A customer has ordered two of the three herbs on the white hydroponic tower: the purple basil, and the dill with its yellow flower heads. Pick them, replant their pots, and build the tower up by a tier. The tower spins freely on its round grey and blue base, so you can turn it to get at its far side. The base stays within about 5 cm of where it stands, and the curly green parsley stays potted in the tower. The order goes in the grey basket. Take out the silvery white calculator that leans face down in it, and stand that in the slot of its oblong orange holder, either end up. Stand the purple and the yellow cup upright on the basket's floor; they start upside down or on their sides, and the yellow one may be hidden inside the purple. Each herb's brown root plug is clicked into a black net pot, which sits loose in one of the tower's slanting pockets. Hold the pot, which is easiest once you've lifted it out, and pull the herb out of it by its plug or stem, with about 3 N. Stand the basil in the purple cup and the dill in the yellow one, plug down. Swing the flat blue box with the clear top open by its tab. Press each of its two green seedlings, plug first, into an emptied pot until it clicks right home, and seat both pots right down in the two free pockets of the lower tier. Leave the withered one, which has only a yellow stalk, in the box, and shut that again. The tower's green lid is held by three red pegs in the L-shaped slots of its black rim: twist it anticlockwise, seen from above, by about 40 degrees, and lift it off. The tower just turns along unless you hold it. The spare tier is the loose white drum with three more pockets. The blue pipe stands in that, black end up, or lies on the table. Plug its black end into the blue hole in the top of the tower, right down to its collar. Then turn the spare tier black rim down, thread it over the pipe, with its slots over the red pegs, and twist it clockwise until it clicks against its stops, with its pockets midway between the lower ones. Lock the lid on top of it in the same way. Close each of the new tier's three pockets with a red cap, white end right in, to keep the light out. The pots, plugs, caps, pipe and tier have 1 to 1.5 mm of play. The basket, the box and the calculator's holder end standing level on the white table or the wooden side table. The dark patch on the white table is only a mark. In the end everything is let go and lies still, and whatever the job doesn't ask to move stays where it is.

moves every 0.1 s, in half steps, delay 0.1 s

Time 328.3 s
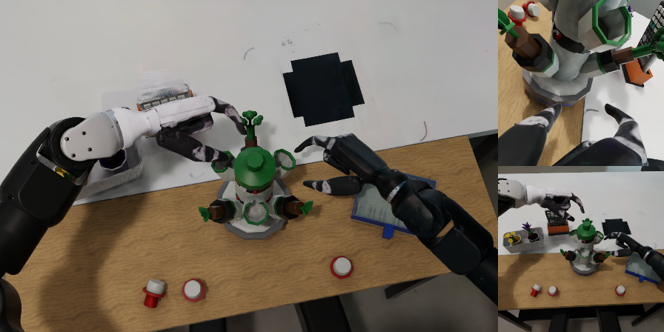C569 R525729335417555493469466589051e611712271 L490685329577549459553489584038e416663267

R562518447487486480500 L457492475513480492500
R565518445487488480500 L455494475514480490500
R561516442487488480500 L457496475514478490500
R560516438489488480500 L457498474511478492500
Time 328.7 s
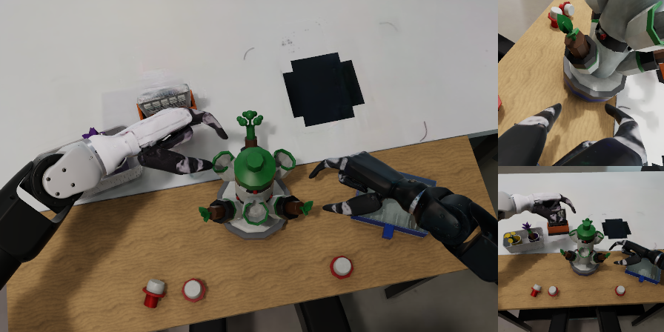C569 R532731323425563479456477587051e619707268 L483685326584548475539478589038e407665259

R548514461492494485500 L469496477507486493500
R545514458492496487500 L469496479509486493500e468520457
R544514446488492484500 L467494479511482492500e467522451
R549516430487488482500 L461498474512478490500
